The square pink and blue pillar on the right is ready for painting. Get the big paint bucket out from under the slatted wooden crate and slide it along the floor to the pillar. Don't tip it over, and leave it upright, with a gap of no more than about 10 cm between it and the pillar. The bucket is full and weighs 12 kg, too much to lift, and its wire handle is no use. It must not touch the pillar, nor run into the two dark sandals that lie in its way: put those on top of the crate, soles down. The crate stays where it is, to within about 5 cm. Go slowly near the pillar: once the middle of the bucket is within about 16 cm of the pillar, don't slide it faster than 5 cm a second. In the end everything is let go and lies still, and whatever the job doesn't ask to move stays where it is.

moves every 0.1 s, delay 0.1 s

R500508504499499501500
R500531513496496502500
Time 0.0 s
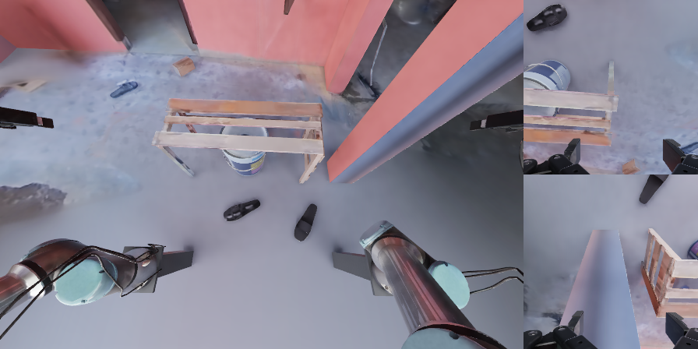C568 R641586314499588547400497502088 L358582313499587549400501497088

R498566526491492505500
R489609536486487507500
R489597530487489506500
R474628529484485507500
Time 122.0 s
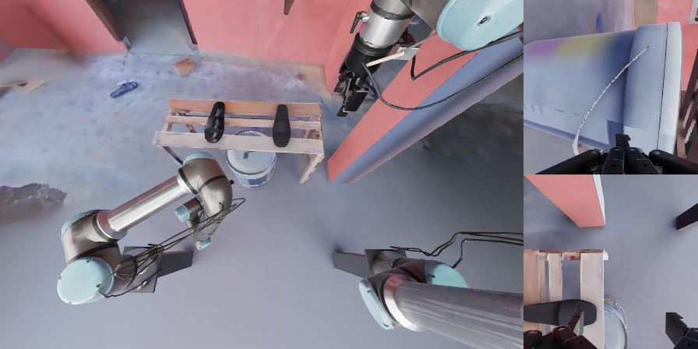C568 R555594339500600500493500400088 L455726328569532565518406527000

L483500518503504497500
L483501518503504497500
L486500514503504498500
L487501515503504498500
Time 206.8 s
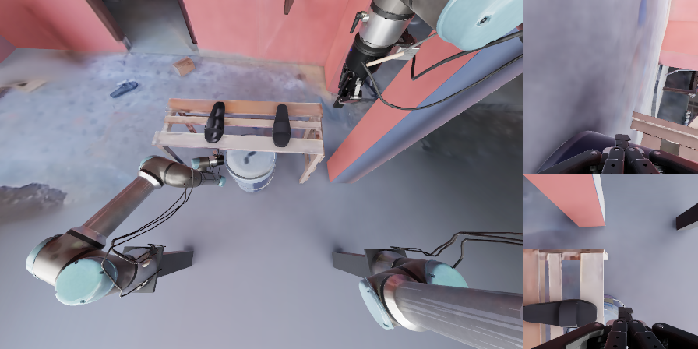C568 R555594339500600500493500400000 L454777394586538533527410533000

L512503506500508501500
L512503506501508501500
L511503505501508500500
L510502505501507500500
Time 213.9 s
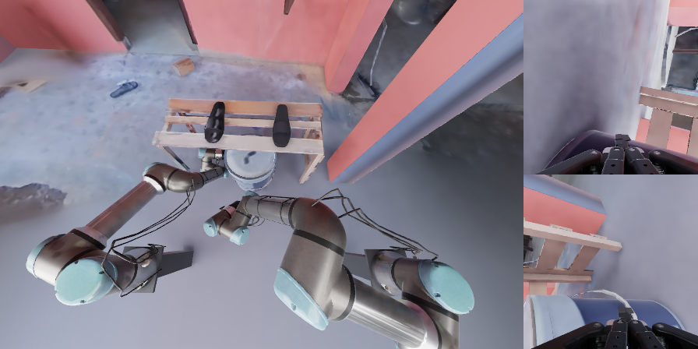C568 R487731305555560559468580449000 L464780397591539512535410524000

R452543533518517533500
R442553542522522542500
R435561549525526551500
R431566555527530558500
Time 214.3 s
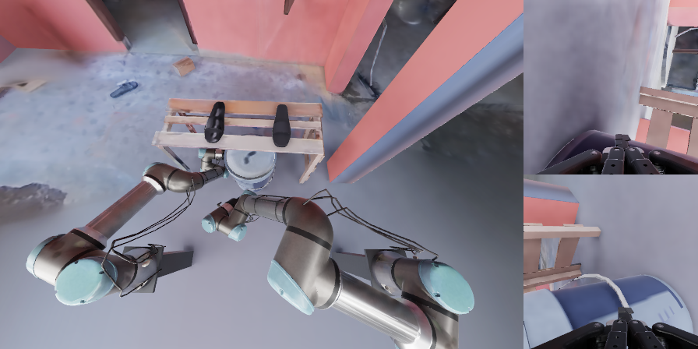C568 R476741312547564561443575466000 L464780397591539512535410524000

R431568558527533563500
R434567559527534568500
R440564558526535570500
R448558555524535571500
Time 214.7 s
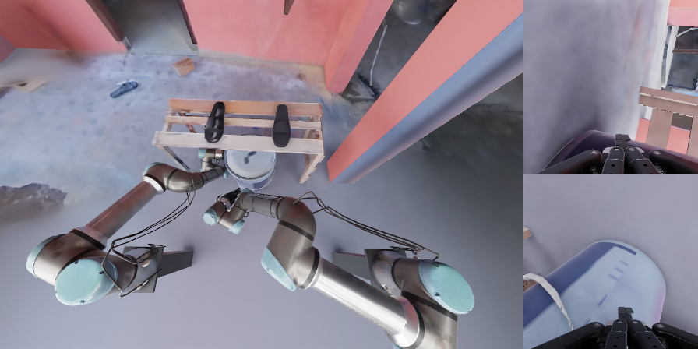C568 R460757326529569566408539499000 L464780397591539512535410524000

R458551550522533571500
R468543545520531569500
R477535538518528565500
R486527532515524559500
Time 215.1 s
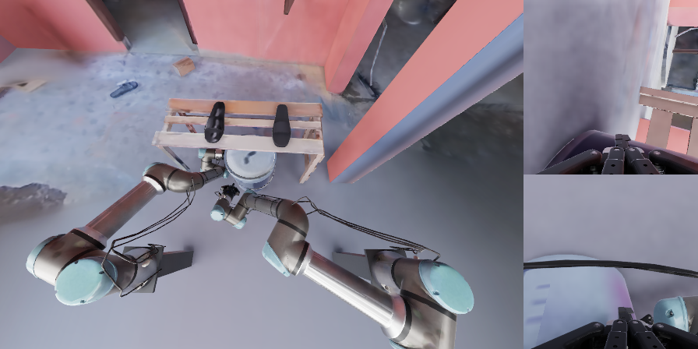C568 R447772339506565576409472531000 L464780397591539512535410524000

R492520525512520552500
R497514519509516543500
R499509513506511531500
R500505509504507520500
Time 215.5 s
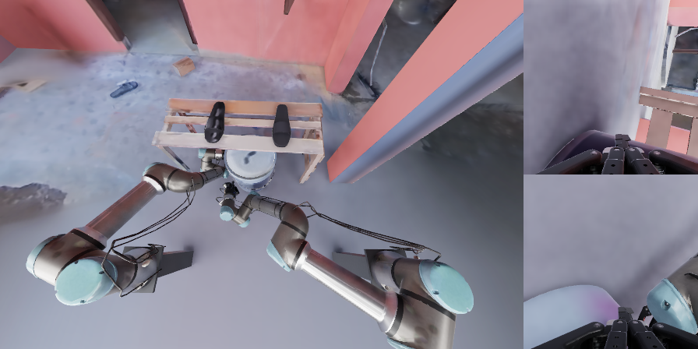C568 R446777344494558581432438539000 L464780397591539512535410524000

R500502505502504512500
R500500504501502506500
R500499503501501503500
R500499502
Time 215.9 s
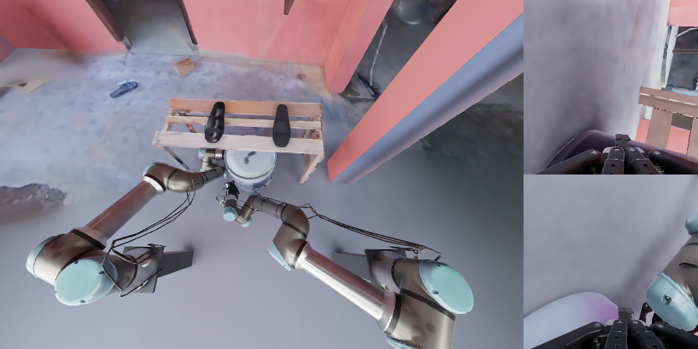C568 R446778345490555583442429540000 L464780397591539512535410524000

R499499502
hold
hold
hold
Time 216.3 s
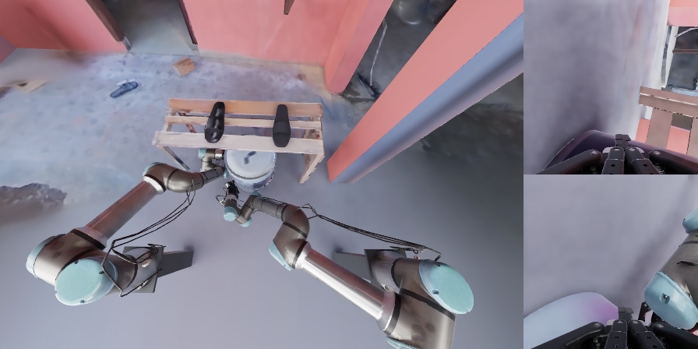C568 R446777346490554583443428540000 L464780397591539512535410524000

hold
hold
R502500500 L500499499
R503499500
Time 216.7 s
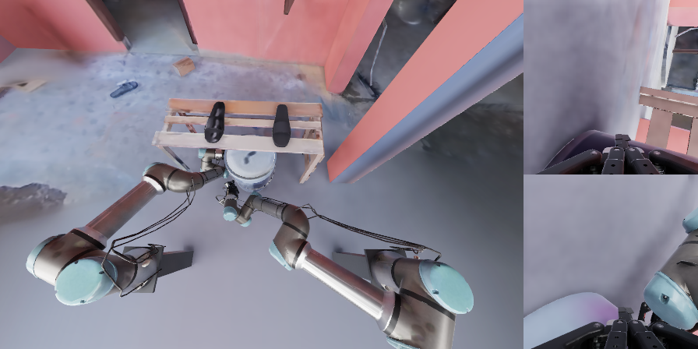C568 R446777346490554583443428540000 L464780397591539512535410524000

R503499501 L501499498
R503496502 L501499498
R502495503 L502499498
R501496502 L502499498
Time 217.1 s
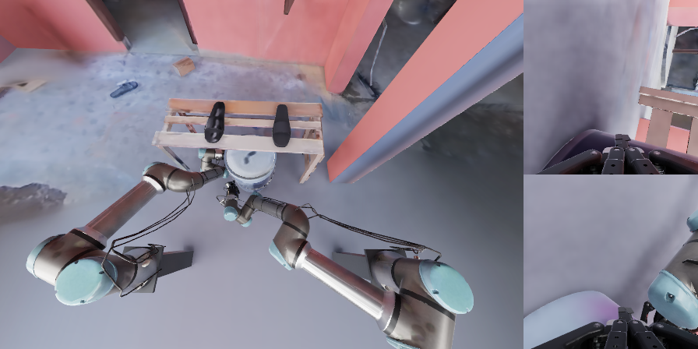C568 R447778346491555583442429540000 L464780397591539512535410524000

R501496502 L502499498
R501496502 L502499498
R501496503 L502499497
R501496503 L501499497
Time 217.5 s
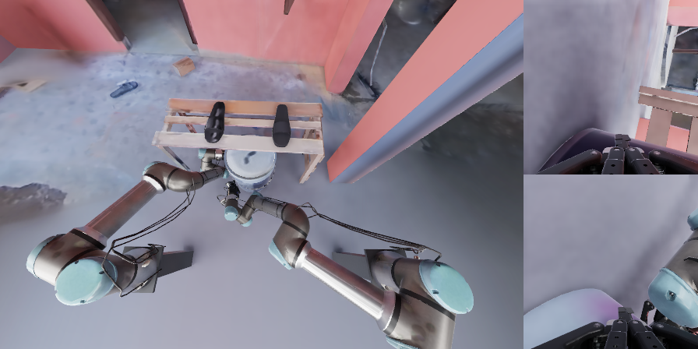C568 R448778346491555583442429540000 L465780397591539512535410524000

R501496503 L501499497
R502495503 L501499498
R502495503 L502499498
R503495504 L502499498
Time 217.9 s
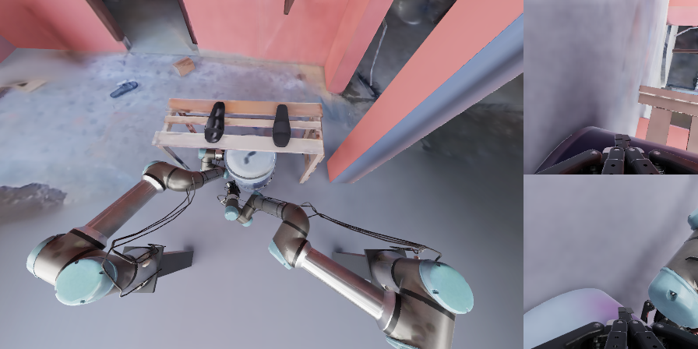C568 R448778346490555583442429540000 L465779396591539512535410524000

R503495504 L501500498
R502496504 L501500499
R502496504
R502496504
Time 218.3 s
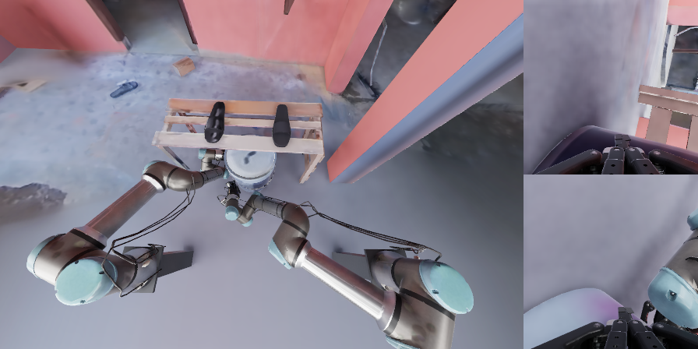C568 R448777346490555583442429540000 L465779396591539512535410524000

R502496504
R502496504
R502496504
R502496504
R502496505 L501499499
R503495505 L502499498
R503495506 L503498497
R503495507 L503498496
R503495507 L504497495
R503495508 L505496494
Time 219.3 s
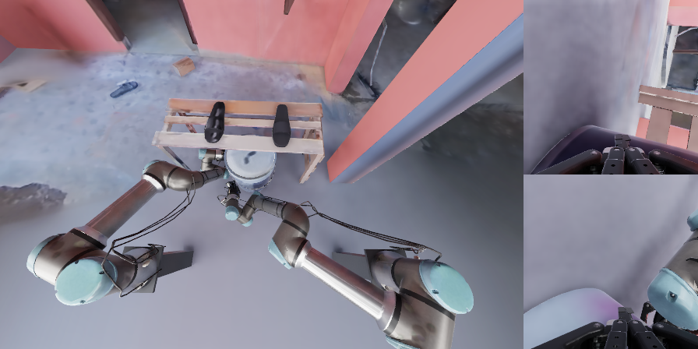C568 R448777346490555583442429540000 L465779395591539512536410525000

R504495508 L506496493
R504494508 L507496492
R504494508 L509495492
R505493508 L510495490
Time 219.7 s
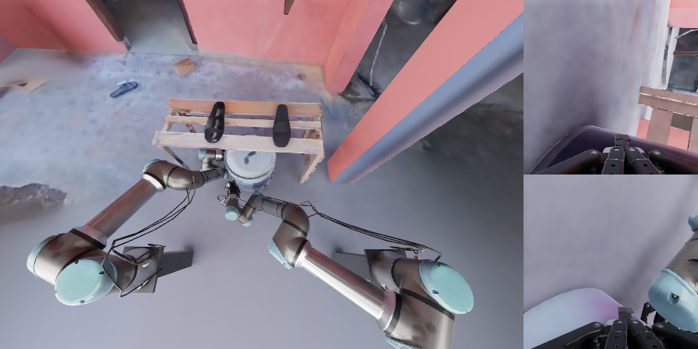C568 R448777346489555583442429540000 L465779395591540513536410525000

R505493507 L510496489
R506492506 L510496489
R507492506 L511496488
R508492505 L513496488
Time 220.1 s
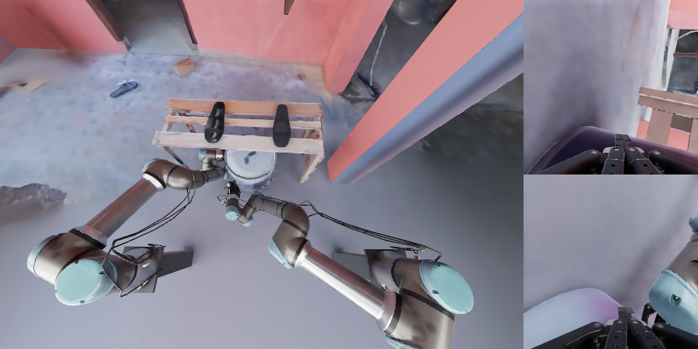C568 R448777346489555583442429540000 L466778395591540514536410525000

R509492505 L514496487
R510493505 L515497485
R512493504 L516497484
R514493502 L518496483499503499500
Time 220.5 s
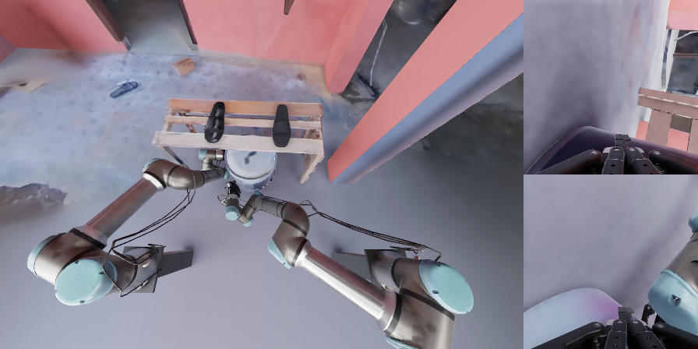C568 R449777346489555583442429540000 L466778395590540514536410525000

R515493502 L520496482499503499500
R516494502 L521496480499503499500
R515494503 L522496480499503499500
R516494503 L523496478
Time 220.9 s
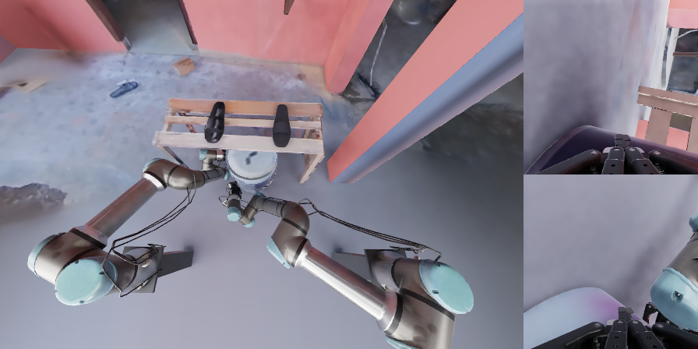C568 R451777344489555582442429540000 L468778394590540514536410525000

R516494503 L524496478499503498500
R515494502 L523496478499504498500
R515494501 L524496477499503498500
R516494501 L525496475499503498500
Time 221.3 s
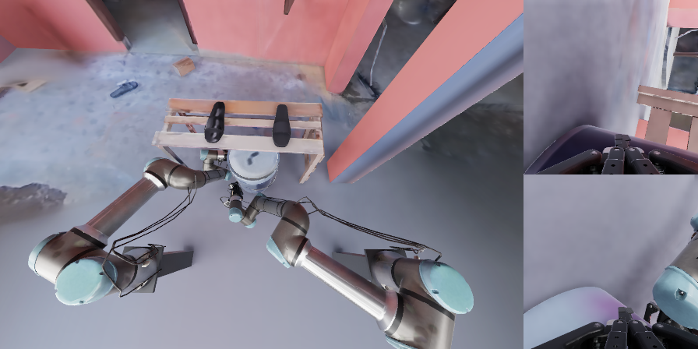C568 R453777343489555583442429540000 L469777394590540514536410525000

R515494502 L525496474499504498500
R515494502 L526496474499503498500
R515494502 L526496474500504498500
R515494502 L527496473500503499500
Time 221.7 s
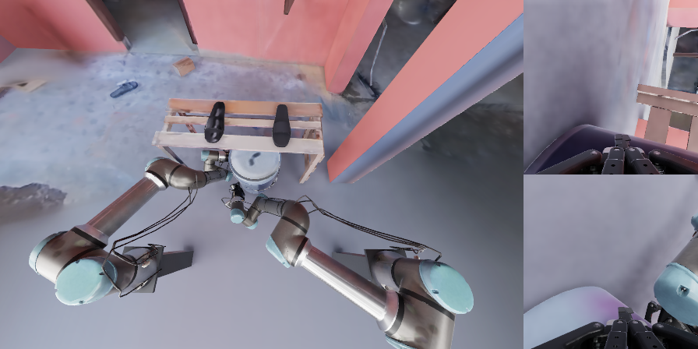C568 R456777342489555583442429540000 L471777393590540514536410526000

R515495502 L528497472500503499500
R516494502 L529496471499504498500
R514495503 L528496471499504499500
R514495504 L529497470499504499500
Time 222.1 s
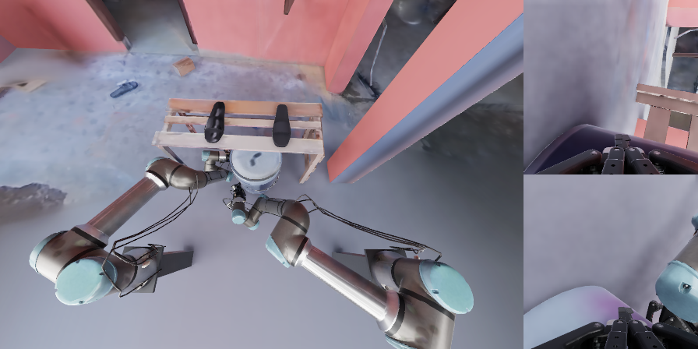C568 R458777340489555583442429540000 L473777392590540516536410525000

R500500500500500500500 L500500500500500500500
R500500500 L500500500
R495501498 L499501500
R491500496 L498501500
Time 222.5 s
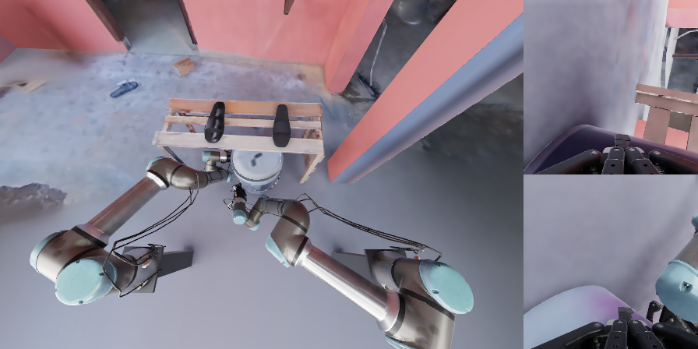C568 R458776340489555582442429540000 L473776392590540516536410526000

R491499496 L498501500
R491500496 L498501500
R494501496 L498501500
R496500497
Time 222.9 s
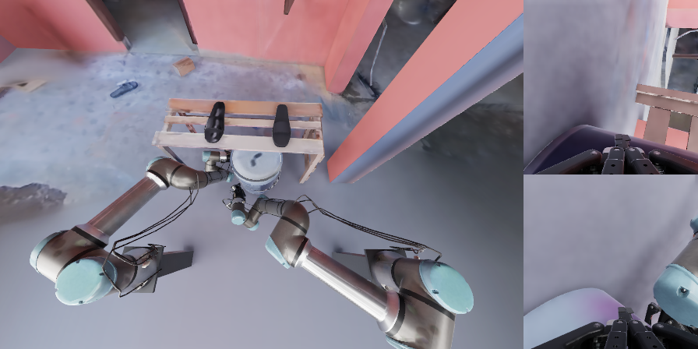C568 R457776340489555583442429540000 L473776392590540516536410525000

R498500498
R499500498
hold
hold
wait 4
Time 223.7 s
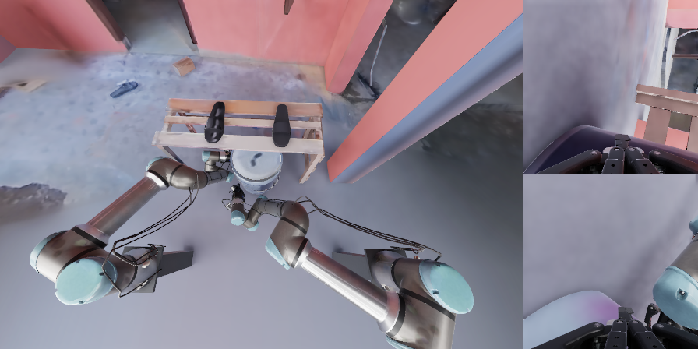C568 R456776339489555583442429540000 L473777392590540516536410525000

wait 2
R498494503501502500500 L500501502499501500500
R496489506503504500500 L500502505499503500500
R494484508504506500500 L499503507498504500500
R493483508504506501500 L499503507498504500500
R493482508504507501500 L500504506498505500500
R493482508505507501500 L501504504498506500500
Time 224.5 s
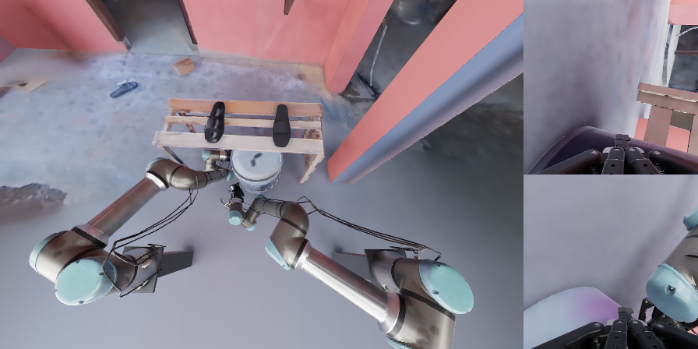C568 R455773341493553585444427540000 L473777393591540512536411526000

R494481508505507501500 L502504503498506500500
R494482508505507500500 L502503502498506500500
R495483507504507500500 L502503501498505500500
R495484507504506500500 L502503501498505500500
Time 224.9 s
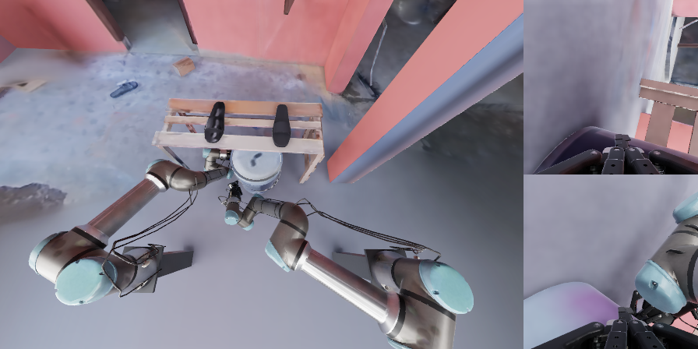C568 R454769343497549587447426540000 L473778394591541508538411525000

R496486506504506500500 L502503501498504500500
R496487505504505500500 L502503501498504500500
R496489505503504500500 L502502501498503500500
R498490504503504500500 L502502500498503500500
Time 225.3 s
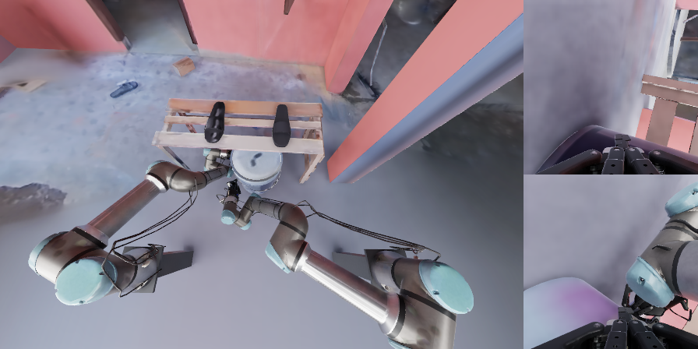C568 R453765344501547588449424541000 L474779394591541503539411526000

R499492505502504500500 L502501500499503500500
R501492504502503500500 L502501499
R501493504502503500500 L502501499499503500500
R502494504502503500500 L501501499
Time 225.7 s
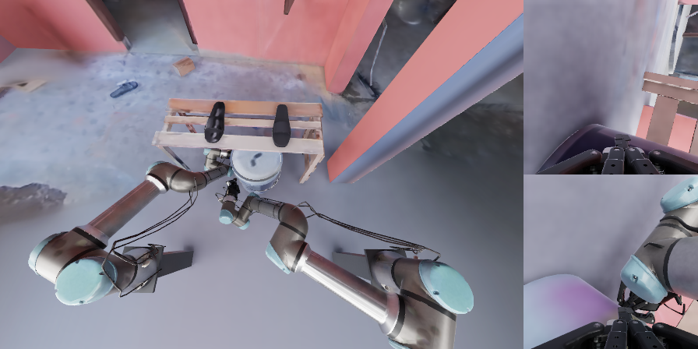C568 R453763345504545589450423541000 L474780394591541501539412526000

R501494504502503500500 L501501499
R501495504 L501501499
R501495503 L501501499499502500500
R501496503
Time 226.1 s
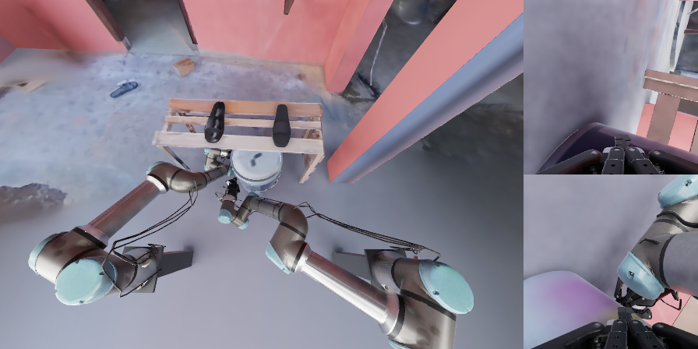C568 R453762346506543590451423540000 L475780394591541499540412526000

R501496503501502500500 L501501499
R501496502
R501496503 L501500499
R502497502 L501500499
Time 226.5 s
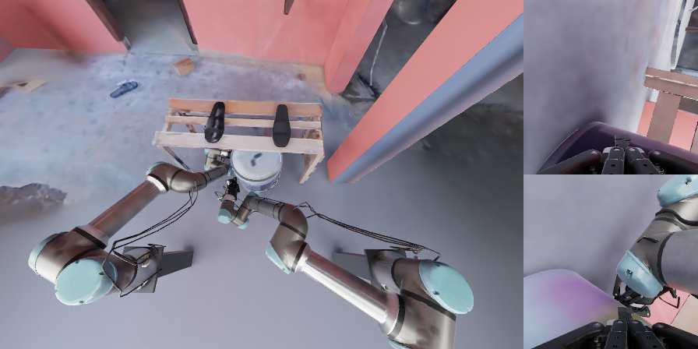C568 R453761347507543590452422541000 L475780393591541497540412526000

R503498502 L502499498
R503498502 L502499497
R504498503 L502498497
R502496503 L502497498
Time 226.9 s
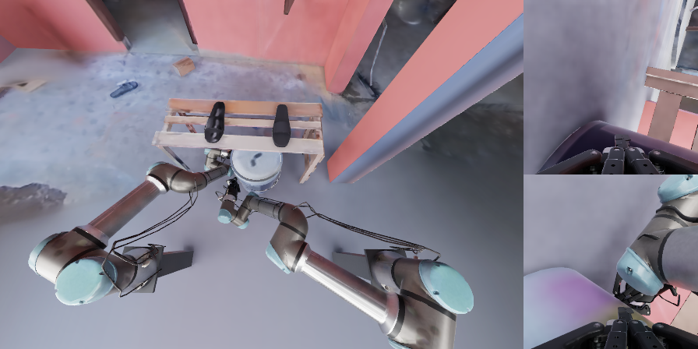C568 R454761347508543590452423541000 L475781393591541497540412526000

R502495503 L503496499
R503495504 L503496498
R503495504 L502496499
R503495504 L502496500
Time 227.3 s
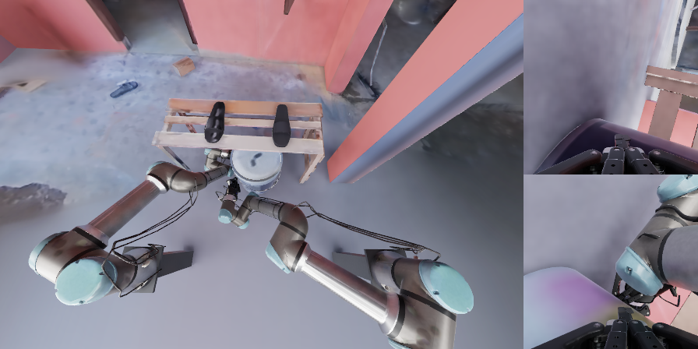C568 R454761347507543590451423541000 L475780392591541497540412526000

R503495504 L502496500
R503496504 L502497500
R503496504 L502497500
R502496504 L502497500
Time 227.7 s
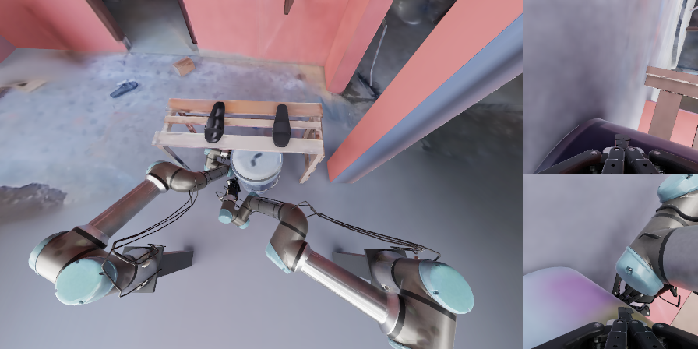C568 R454761346507543590451423541000 L475780392591541498540412526000

R502496504 L502497500
R502496504 L502497500
R503496504 L503496499
R503496505 L504496499
R503496506 L505496498
R503496507 L505496497
R504496507 L506496497
R504496507 L506495496
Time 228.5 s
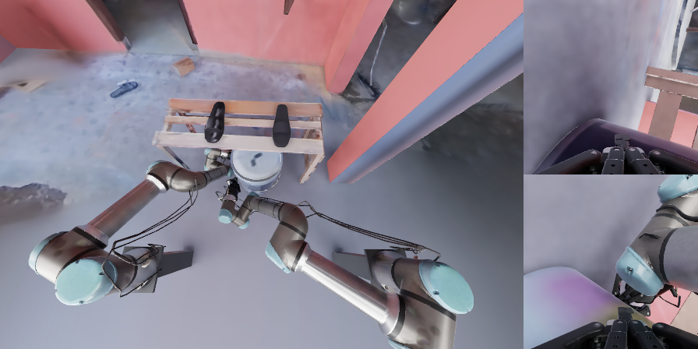C568 R454761346507543590451423541000 L475780392591541498540412526000

R504495507 L506495496
R504495507 L506494495
R504495507 L506494494
R505494506 L507493494
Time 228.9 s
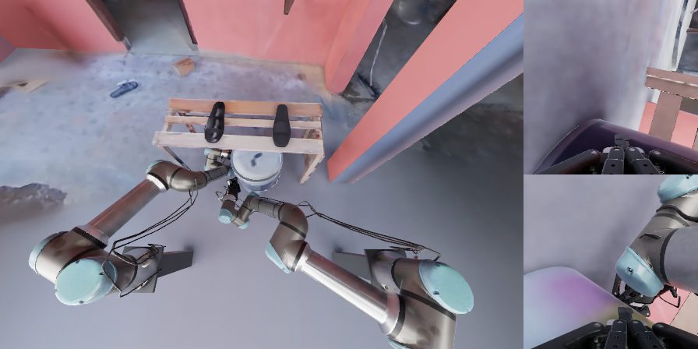C568 R454761347507543590451423540000 L475780392591542499541412526000

R505494506 L508493493
R505494506 L509494493
R505494505501500500500 L510494492
R505494503 L508494490500500499500
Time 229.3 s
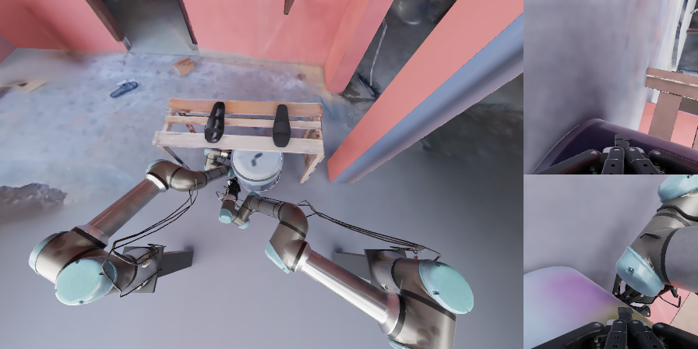C568 R455761347506543590451423541000 L475780392591542499541412526000

R505494500501499500500 L507494489
R506494499501498500500 L506494488499499498500
R506494496501497500500 L506495486499498498500
R507494494501496500500 L505495484500497498500
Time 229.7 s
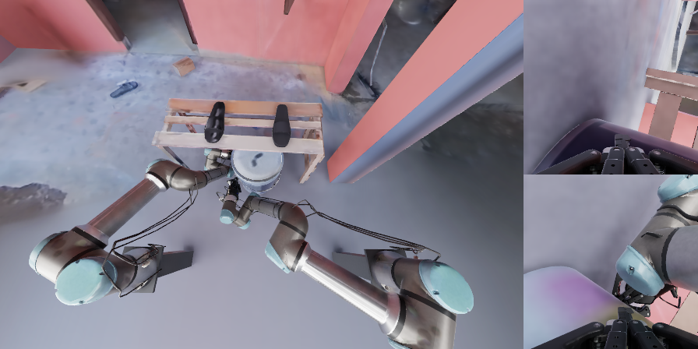C568 R455760345504543590450423539000 L475779391591542499540412526000

R508495492501495500500 L503495481500494499500
R509494489501494500500 L503494479499494498500
R512494485501492500500 L503494476499493498500
R512494484501491500500 L503495475499493498500
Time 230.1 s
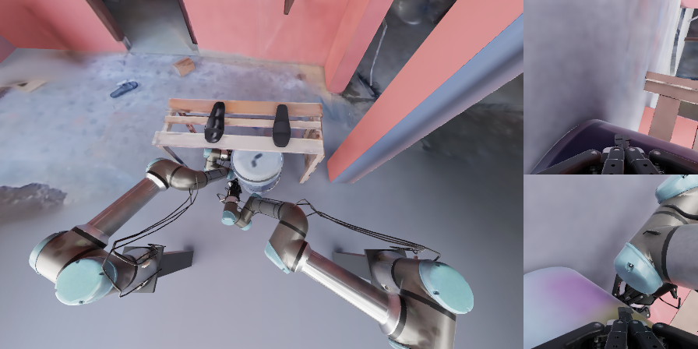C568 R456760344502543590449422538000 L475779390591542503539412528000

R512495484500491500500 L502495471500491499500
R514495482500490500500 L502495469499491498500
R514495482500490500500 L503495468499490499500
R514497483501491500500 L502495464499488499500
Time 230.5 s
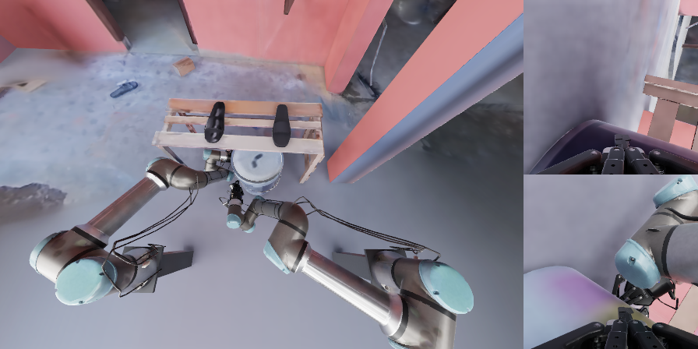C568 R458760339494543590447422533000 L474779388590542510537412530000

R514497484501491500500 L503495463499490498500
R515497483501490500500 L503495461499489498500
R515497482500490500500 L501495456499486498500
R500500500500500500500 L500500500500500500500
